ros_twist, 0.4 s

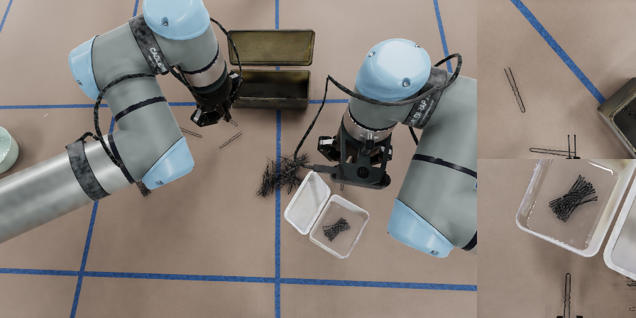R 425 -145 38, 0 0 -100, 17 98 0, 16. L 522 102 78, 7 -6 -100, 76 -64 10, 5. Camera 160 -4 706, 38 11 -92, 3 -99 -10

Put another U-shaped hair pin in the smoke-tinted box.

right_twist: {linear: {x: 0.000, y: 0.000, z: -0.022}, angular: {x: 0.00, y: 0.00, z: 0.00}}
right_gripper: {position: 0.015}
left_twist: {linear: {x: 0.098, y: -0.052, z: -0.068}, angular: {x: -0.08, y: -0.05, z: 0.32}}
left_gripper: {position: 0.000}
